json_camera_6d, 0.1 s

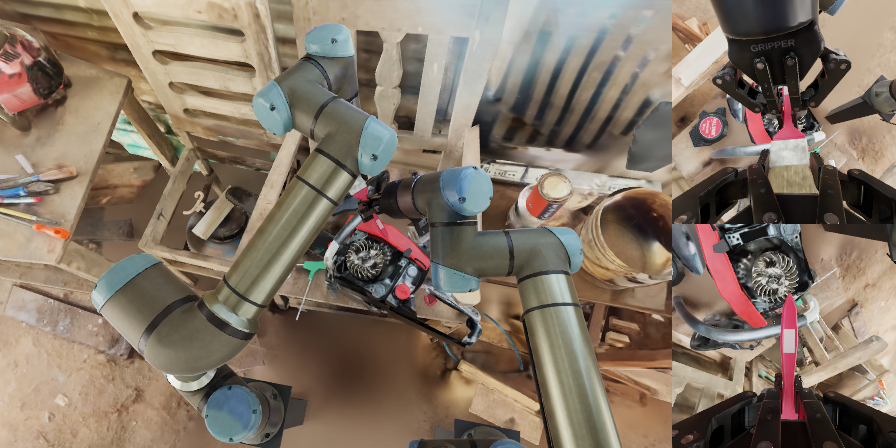R 65 -44 888, -45 2 89, -77 49 -40, 13. L 36 -95 877, 16 63 76, -83 50 -24, 47. Camera 1198, -8 -41 -91
{"right": {"position": [0.065, -0.044, 0.888], "rotation": [0.451, 0.869, 0.202, -0.772, 0.494, -0.400], "gripper": 0.013}, "left": {"position": [0.036, -0.095, 0.877], "rotation": [0.538, 0.592, -0.601, -0.828, 0.504, -0.245], "gripper": 0.047}}

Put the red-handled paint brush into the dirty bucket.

{"right": {"position": [0.065, -0.044, 0.888], "rotation": [0.452, 0.869, 0.202, -0.773, 0.494, -0.399], "gripper": 0.000}, "left": {"position": [0.036, -0.095, 0.877], "rotation": [0.538, 0.591, -0.602, -0.828, 0.504, -0.246], "gripper": 0.012}}
